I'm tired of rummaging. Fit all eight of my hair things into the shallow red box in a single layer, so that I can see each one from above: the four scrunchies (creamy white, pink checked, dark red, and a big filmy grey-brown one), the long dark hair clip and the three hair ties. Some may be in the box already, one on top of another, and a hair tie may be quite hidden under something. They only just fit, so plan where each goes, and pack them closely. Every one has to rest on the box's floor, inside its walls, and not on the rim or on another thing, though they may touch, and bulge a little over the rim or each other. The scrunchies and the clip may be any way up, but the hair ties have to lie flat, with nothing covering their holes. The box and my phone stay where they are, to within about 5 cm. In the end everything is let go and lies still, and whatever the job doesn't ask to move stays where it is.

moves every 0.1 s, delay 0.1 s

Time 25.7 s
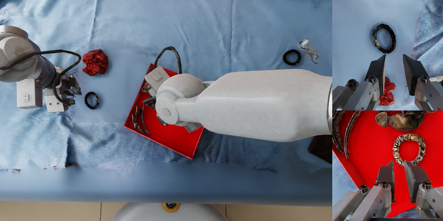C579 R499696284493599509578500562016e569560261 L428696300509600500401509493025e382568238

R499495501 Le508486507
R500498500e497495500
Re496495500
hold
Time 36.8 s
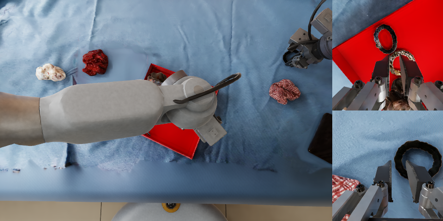C579 R596711330485598514570500572017e589578253 L514693280507600506423509437015e425590260

R499498504501501500488
R498499502501501500495
R497499501500500501495
R498498501500500501495
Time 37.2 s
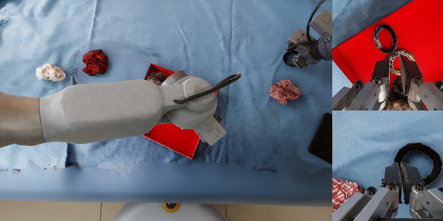C579 R596712330485598515570500571005e589579253 L514693280507600506423509437015e425590260

R500490502
R499482500
R500477501
R501478499e511480496
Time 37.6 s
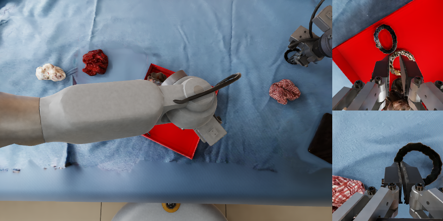C579 R596707331484598515570500571005e590575253 L514693280507600506423509437015e425590260

R500488498e509489496
R497495500
R497500499
hold
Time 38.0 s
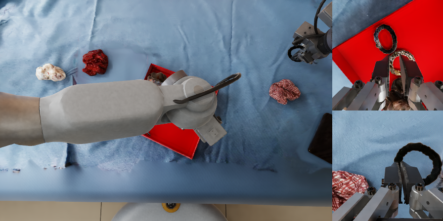C579 R596703330485598515570500571005e593570252 L514693280507600506423509437015e424590259

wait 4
R491499497500497500495 L491500503500498500500
R483499494500494499495 L483500506499496500500
R472498491499491499495 L475500509499495500507
R465498488499488500495 L472499509499495499507
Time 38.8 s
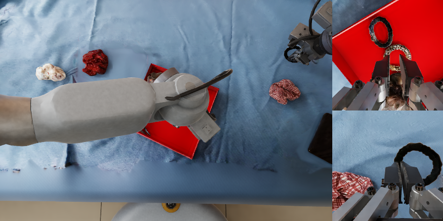C579 R592702329485598514566499575005e592568253 L509694282507600505425509434016e421590259

R463498487499488500495 L470498510499494499505
R465499486499488499495 L472498510499494499507
R464498486499488499495e496490501 L473498510500495499506e477503489
R464498486499488500495e497492501 L471499511500494499500e476504488
